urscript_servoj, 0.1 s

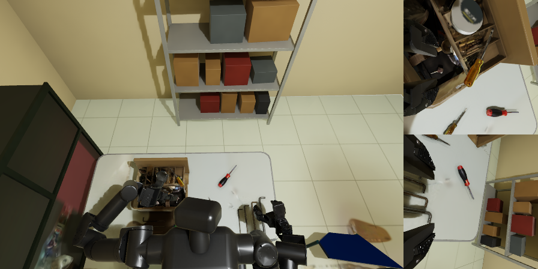R joints 57 -8 -47 -161 -29 48 30, 267 -335 189, 79 20 -58, 25 -97 1, 82. L joints -11 61 -12 -132 117 68 52, 335 185 141, 36 -31 -88, -47 -88 11, 45. Camera -112 -24 1392, 57 2 -82, 0 -100 -2
servoj([0.9903, -0.1476, -0.8240, -2.8126, -0.4996, 0.8311, 0.5170]) # right
rq_move(0) # right
servoj([-0.2003, 1.0641, -0.2156, -2.3078, 2.0436, 1.1943, 0.9065]) # left
rq_move(115) # left

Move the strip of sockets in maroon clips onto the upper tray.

servoj([-0.2619, 1.0630, -0.2779, -2.2850, 2.0618, 1.1948, 0.9244]) # left
rq_move(117) # left
